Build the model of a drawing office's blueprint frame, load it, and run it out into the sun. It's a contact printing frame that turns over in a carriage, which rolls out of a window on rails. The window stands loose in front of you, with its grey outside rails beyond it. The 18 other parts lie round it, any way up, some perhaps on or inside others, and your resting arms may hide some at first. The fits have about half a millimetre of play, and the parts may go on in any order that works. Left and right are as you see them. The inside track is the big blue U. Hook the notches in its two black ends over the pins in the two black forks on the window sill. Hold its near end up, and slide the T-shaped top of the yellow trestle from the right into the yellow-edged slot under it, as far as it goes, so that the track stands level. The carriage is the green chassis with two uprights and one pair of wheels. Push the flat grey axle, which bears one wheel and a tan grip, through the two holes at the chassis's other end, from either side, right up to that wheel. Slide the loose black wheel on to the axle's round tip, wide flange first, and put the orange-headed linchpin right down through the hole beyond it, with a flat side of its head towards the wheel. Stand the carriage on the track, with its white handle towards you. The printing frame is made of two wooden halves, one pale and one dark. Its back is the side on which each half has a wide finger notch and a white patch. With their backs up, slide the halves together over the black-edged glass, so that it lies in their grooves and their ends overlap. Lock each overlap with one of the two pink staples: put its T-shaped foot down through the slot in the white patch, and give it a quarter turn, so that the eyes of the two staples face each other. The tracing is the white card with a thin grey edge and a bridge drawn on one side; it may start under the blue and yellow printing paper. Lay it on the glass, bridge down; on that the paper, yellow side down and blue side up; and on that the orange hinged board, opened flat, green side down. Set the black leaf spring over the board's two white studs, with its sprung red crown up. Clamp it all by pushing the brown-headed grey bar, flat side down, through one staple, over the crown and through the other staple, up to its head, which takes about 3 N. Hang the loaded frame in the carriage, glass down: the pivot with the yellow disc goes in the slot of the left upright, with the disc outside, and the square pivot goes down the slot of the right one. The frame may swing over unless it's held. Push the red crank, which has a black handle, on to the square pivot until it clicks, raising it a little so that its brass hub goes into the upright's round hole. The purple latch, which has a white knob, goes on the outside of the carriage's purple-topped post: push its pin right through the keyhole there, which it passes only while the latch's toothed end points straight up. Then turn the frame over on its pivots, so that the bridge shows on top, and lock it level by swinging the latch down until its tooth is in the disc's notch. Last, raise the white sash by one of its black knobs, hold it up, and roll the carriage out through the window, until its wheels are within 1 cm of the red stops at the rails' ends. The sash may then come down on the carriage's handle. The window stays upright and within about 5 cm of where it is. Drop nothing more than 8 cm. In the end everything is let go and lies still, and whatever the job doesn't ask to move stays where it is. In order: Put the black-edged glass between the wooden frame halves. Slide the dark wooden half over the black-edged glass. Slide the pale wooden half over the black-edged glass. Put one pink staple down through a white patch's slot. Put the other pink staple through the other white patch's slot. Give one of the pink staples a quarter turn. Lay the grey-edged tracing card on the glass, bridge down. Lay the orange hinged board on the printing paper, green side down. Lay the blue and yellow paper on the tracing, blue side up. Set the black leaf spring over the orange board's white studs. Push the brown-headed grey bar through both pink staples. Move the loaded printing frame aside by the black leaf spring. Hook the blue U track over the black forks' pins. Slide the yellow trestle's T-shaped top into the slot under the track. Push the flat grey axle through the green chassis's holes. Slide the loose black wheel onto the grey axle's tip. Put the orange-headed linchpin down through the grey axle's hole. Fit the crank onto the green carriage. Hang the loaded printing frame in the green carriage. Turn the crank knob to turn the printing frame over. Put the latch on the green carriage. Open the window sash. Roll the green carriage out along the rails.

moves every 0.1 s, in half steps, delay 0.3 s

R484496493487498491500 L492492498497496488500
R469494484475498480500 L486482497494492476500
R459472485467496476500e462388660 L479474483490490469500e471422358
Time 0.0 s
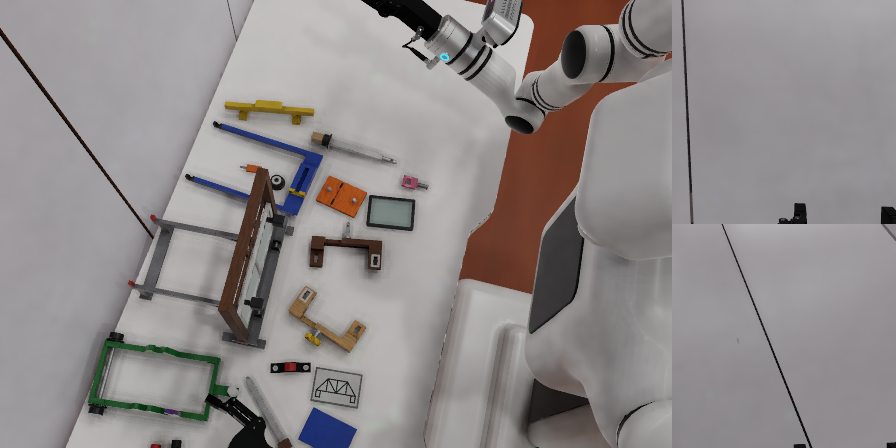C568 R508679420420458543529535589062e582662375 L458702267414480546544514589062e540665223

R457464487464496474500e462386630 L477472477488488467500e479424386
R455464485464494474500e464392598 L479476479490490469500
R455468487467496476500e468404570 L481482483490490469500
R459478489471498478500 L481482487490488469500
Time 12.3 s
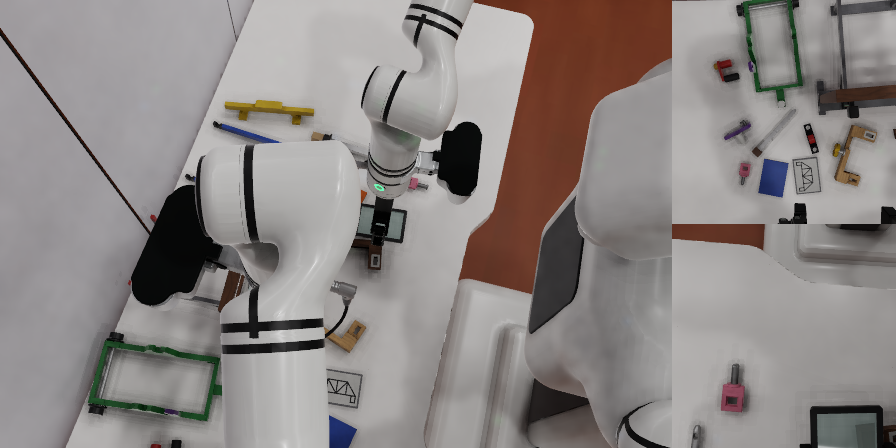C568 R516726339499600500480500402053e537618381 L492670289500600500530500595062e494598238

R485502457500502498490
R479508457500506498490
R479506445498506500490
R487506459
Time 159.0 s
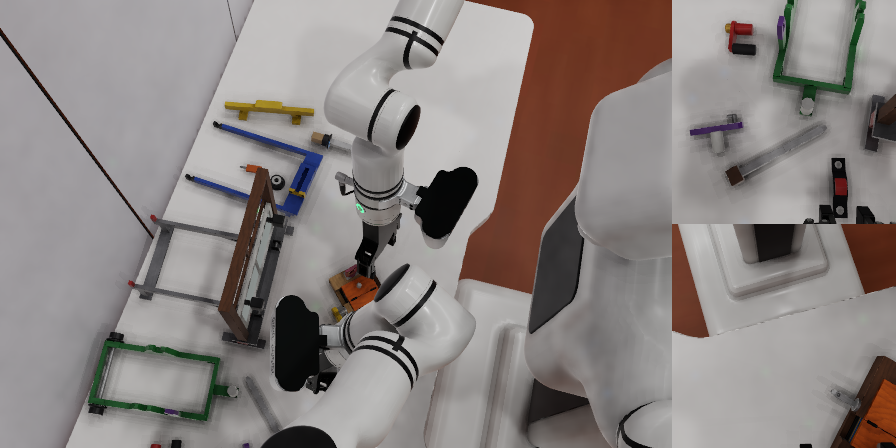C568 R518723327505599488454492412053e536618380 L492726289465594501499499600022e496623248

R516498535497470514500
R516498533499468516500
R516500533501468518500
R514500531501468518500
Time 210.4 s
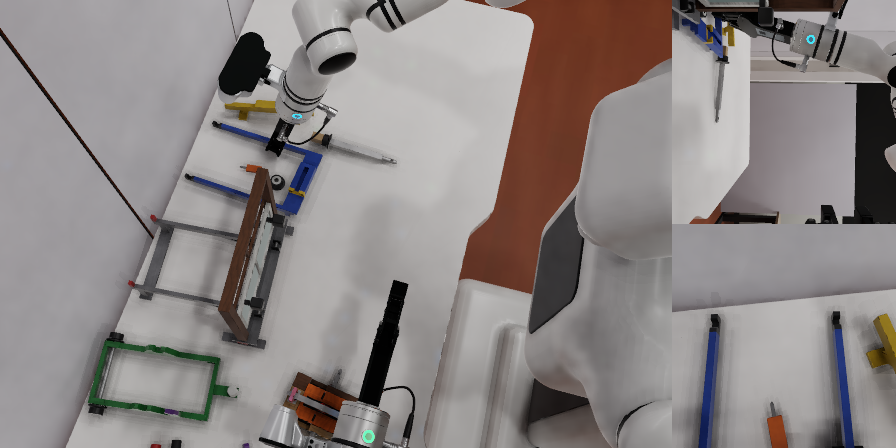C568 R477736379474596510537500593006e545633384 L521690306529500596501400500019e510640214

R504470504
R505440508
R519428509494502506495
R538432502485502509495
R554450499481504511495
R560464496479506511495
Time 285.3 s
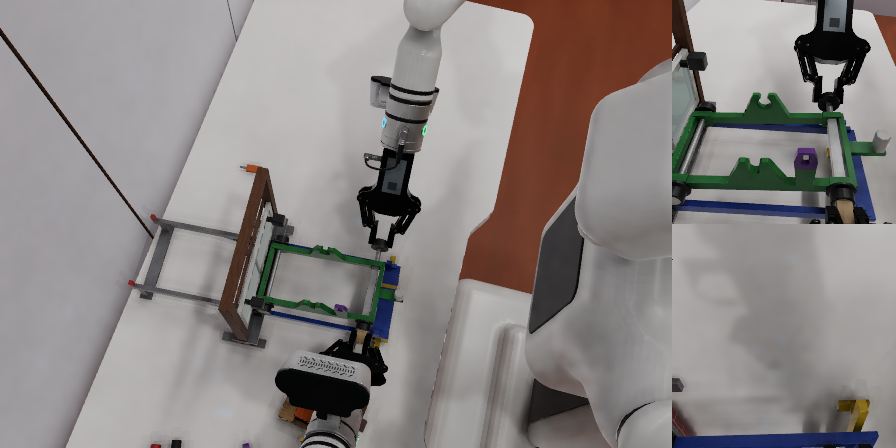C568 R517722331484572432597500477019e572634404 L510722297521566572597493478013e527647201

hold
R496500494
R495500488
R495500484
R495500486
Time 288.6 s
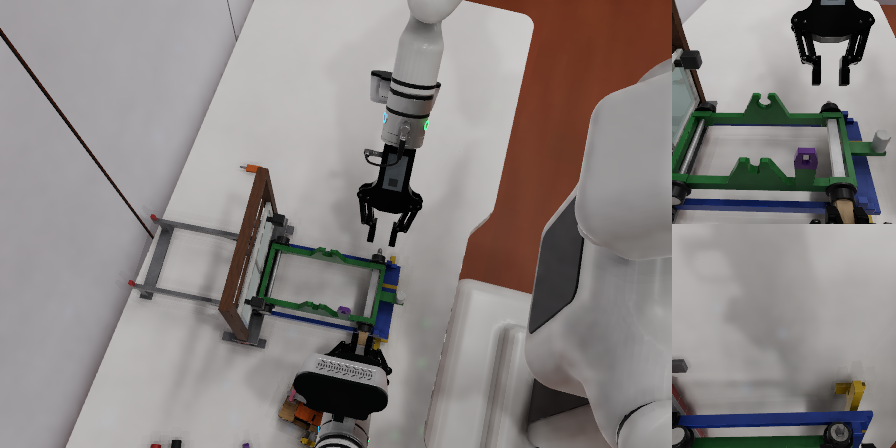C568 R517718330484572432597500478024e571631405 L510725297515566573598501479013e531649200

R494506528516472503494 L500500500500500500511
R490506529518466505500 L495484482498498498509
R490508527518466505500 L488468461498494496500
R486508527520468507500 L481476455493484490500
R486510527521468509500 L481488459485476481500
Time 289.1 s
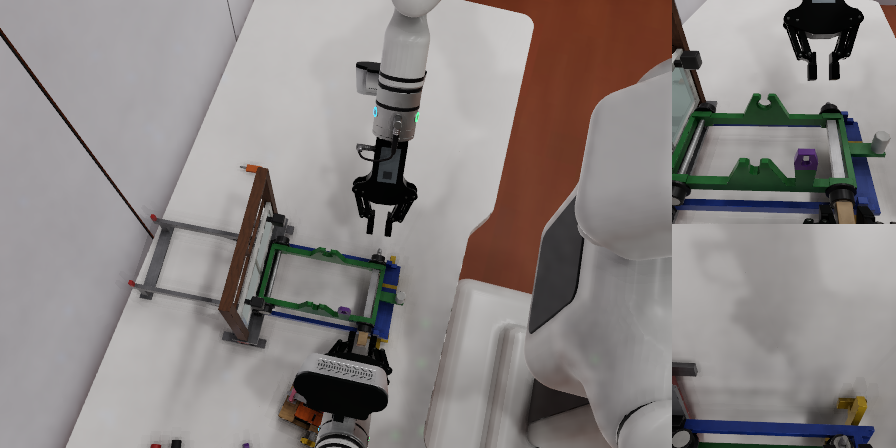C568 R516719336493578437600503493019e566629404 L511724296516566573598500479023e531647199

R486510527521470513500 L478492465485474481500
R484510527521470513500 L474494464485474483500
R480512531523472515500 L474496464483472483500
R478512531523474517500 L470496466483472485500
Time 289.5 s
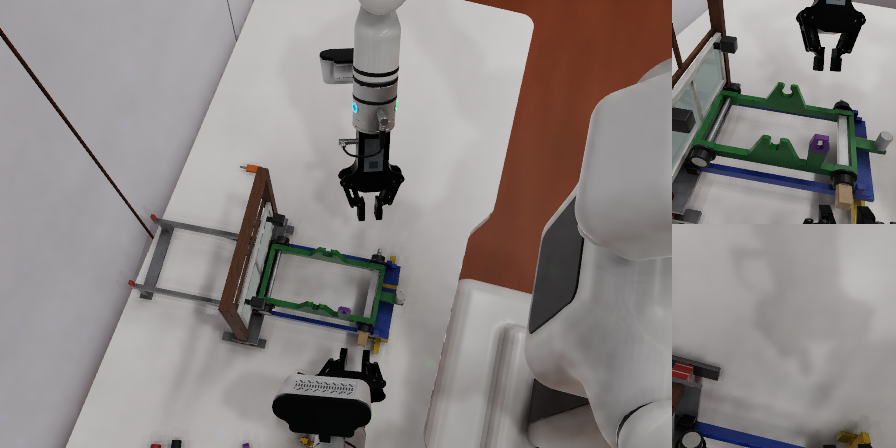C568 R513721342499586449598510515018e558625401 L506719289512569571599488495023e530642194

R478510529523474517500 L466496464481474487500e486476493
R474510530525476520500 L464496464481474487500e482478497
R474510528525478522500 L462496466481474489500
R474510528525476522500 L460498463479474489500
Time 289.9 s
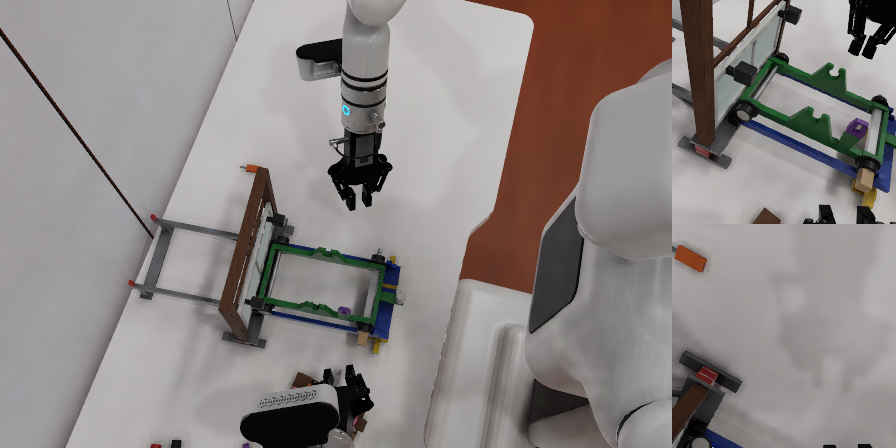C568 R508723348498593463592516535018e554622400 L501718282507576564595475519023e527636192

R472508526525478520500 L454500463478474493500
R472508524525478522500 L452500463478472495500
R473508522527478522500 L450500463480472497500
R473508522527478522500 L446502465480472499500
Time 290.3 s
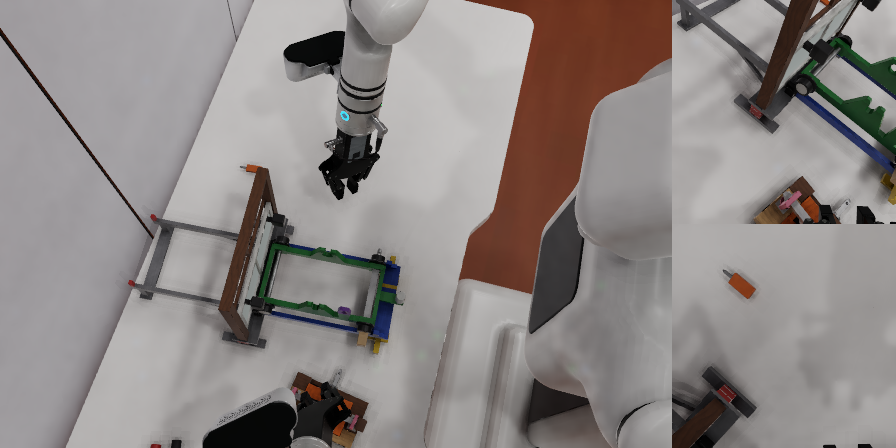C568 R503725354488597479583521552018e551618399 L493718276502584554586470543023e523630192

R471506516525476524500e495512492 L444504464480470503500
R475508514525478522500e499520492 L444506464480470507500
R477512515525478520500 L444506468481470509500
R477512513525478522500 L444508470483470511500
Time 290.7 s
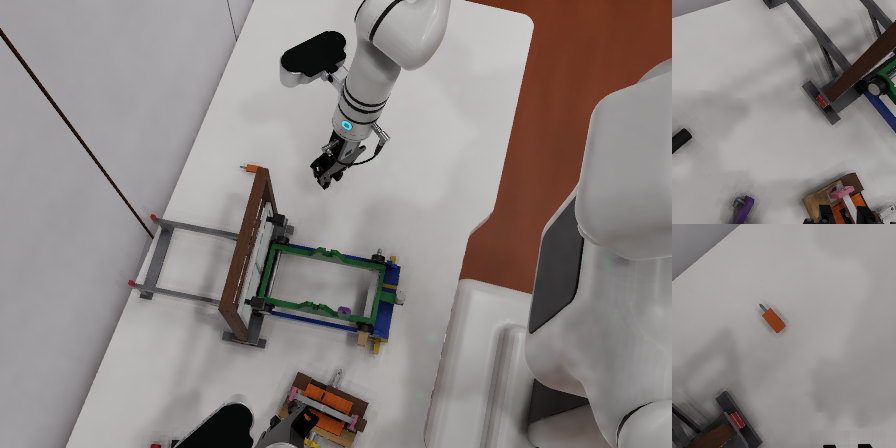C568 R497726359474596494571523567018e549618397 L482718269493591542572476565023e518626194

R479510511525478522500 L447510477487472513500e495520514
R479510509523478519500 L451512479489472515500e499530514
R478510507523478521500 L451514483493470518500
R480510507523478521500 L453516483493470520500
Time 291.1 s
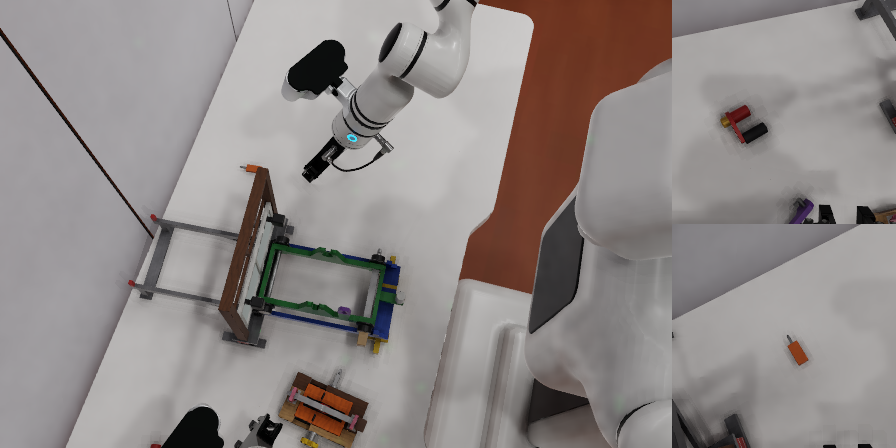C568 R491728364459591507557519580018e549623395 L471720263478594528555489582023e515627197

R482510503523478519500 L459518485495470520500
R478508503521478519500 L462518492497472518500
R488506499511486513500 L480514495497484510500
R492506500511488511500 L484514495499486510500
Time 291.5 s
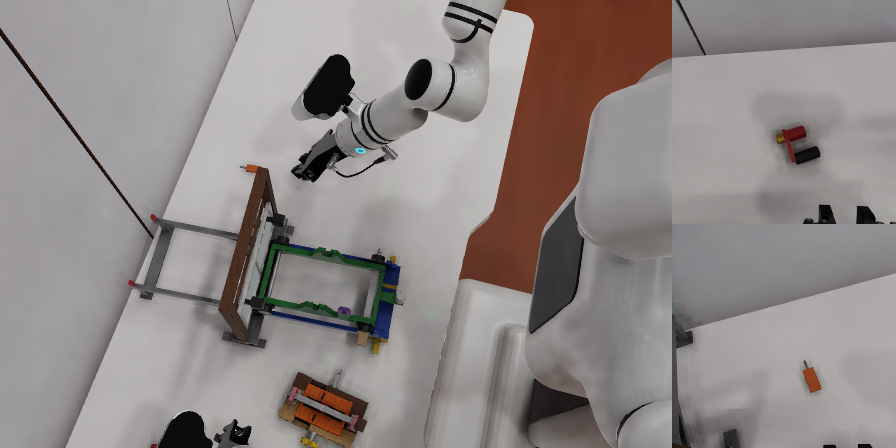C568 R486729366444581514542513590018e551629393 L460722260460590516535498594023e516634200

R488506501513486513500 L478514493501480512500
R488508497511486513500 L480516493499482512500
R494504496508490506500 L490510497500490506500
R496504494506492504500 L492510498500492504500
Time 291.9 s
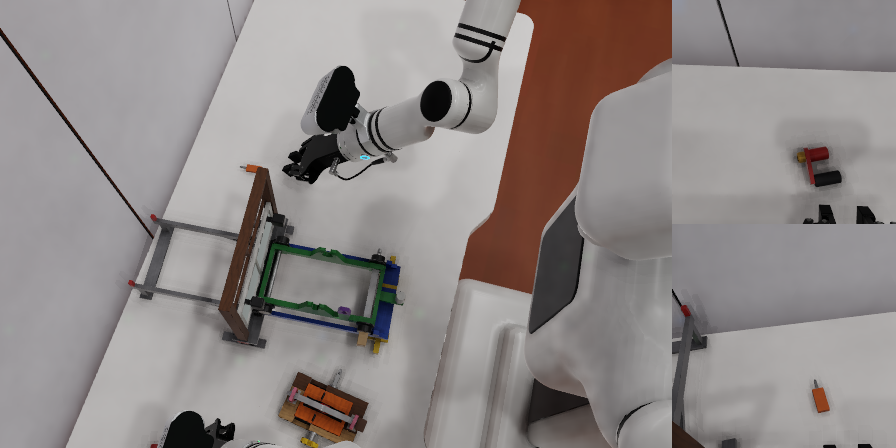C568 R482730367434574516531507595018e553634392 L455724259450586511521500598023e518641203

R492502496506490506500 L488508493500488506500
R494504496505490508500 L488510495500488508500
R496504496505492508500 L488510497501490508500
R496506494508492506500 L490510497502490506500
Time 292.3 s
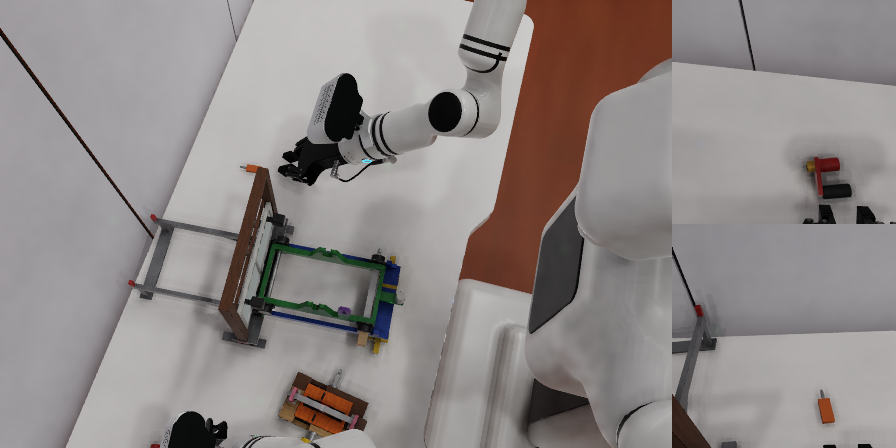C568 R480730368429569515525504597018e554637391 L453726259445583507514501599023e520646206

R496504496508492504500 L492508498500490506500
R498502496504494502500 L496506498500494504500
R500502496 L500504496
R502502496 L500502494
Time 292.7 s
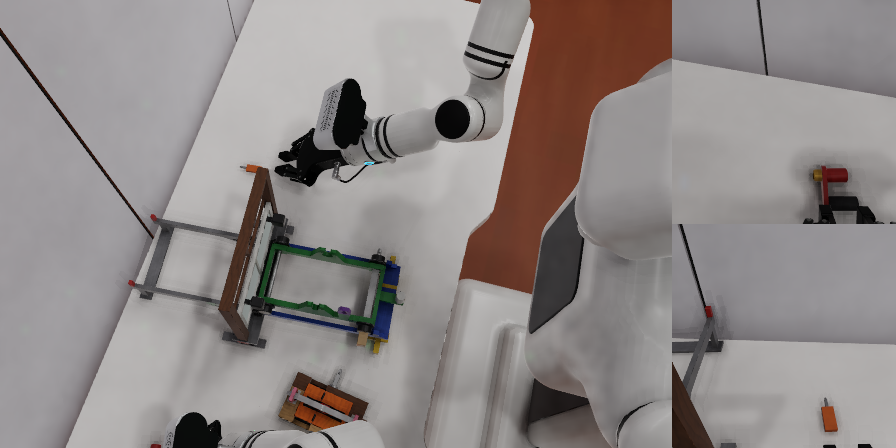C568 R479730368425565515519500598018e555639391 L450727259441580504506500600023e522649208

R502502496 L498500496
R502502496 L498500496
R502502496 L498500496
R502502496 L498500496
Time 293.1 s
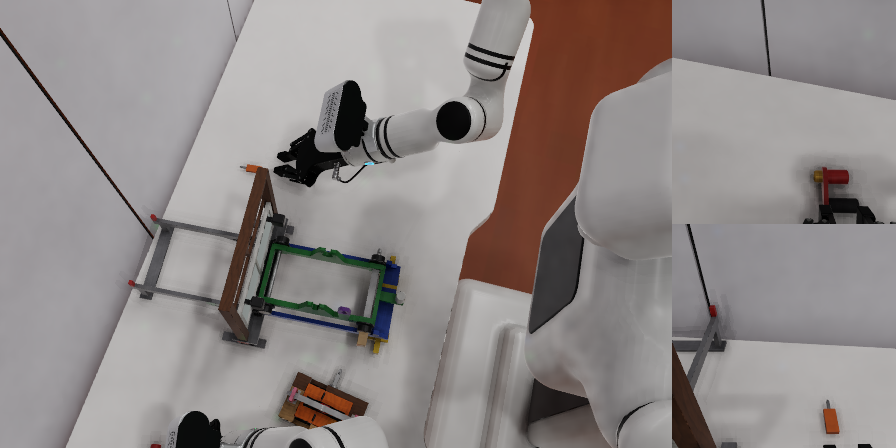C568 R479731368425564514518499598018e556640390 L450728259440580503506500600023e523651209

R502502496 L498500496
R500502496
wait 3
R478504503 L480512501498500500519
R458508505 L462520502498500500519
R456506505 L461516508502500500512
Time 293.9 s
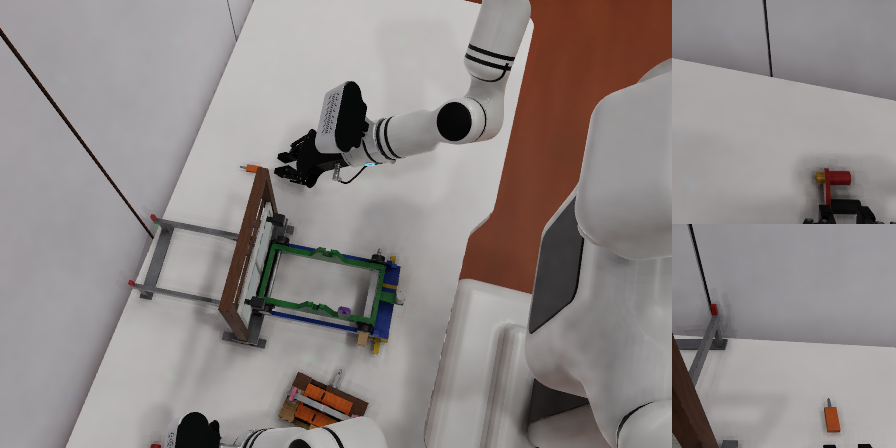C568 R479731367425565514518499598018e555640390 L450728258440580503505500600023e522650210

R466508500 L469512510
R474508500 L478514507
R478508501 L482512507
R484508499 L486512507
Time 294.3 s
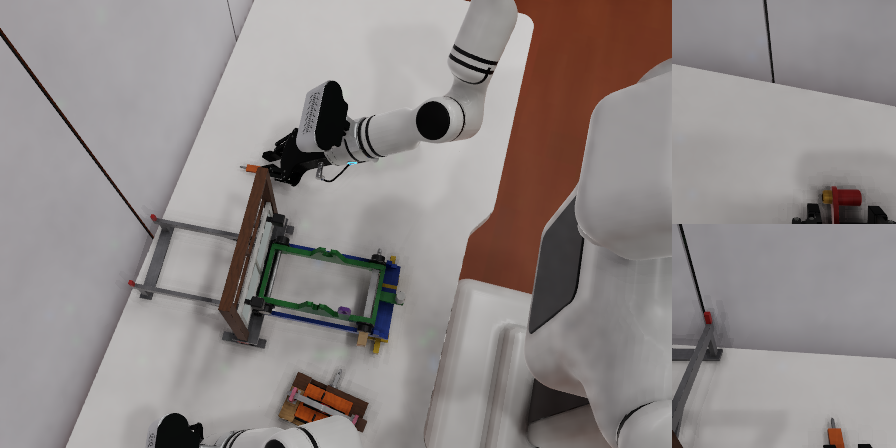C568 R471733369425565514518499598018e553640387 L443732258440580502505501600041e520650213

R488506499 L490510507
R490506497 L494510508
R490506499 L492510505
R492504498 L494506504
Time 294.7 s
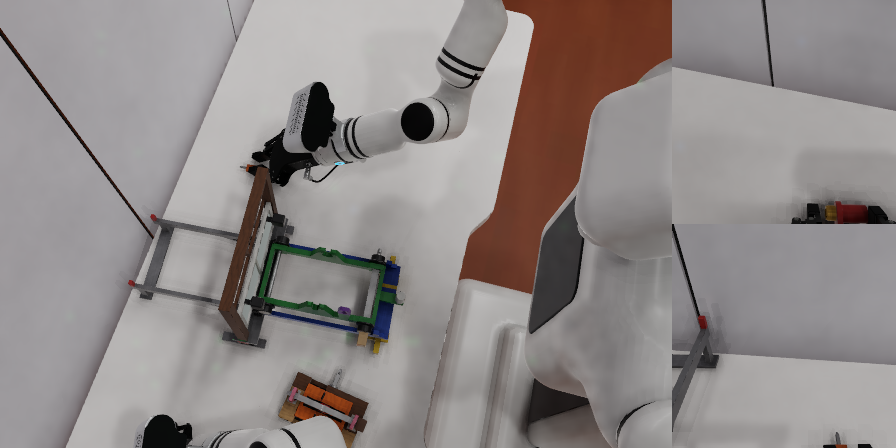C568 R468734369425564514518499598018e551640385 L440734258440580502505501600042e518650215

R496506498 L500502504
R498508498 L502500504
R500506498
hold
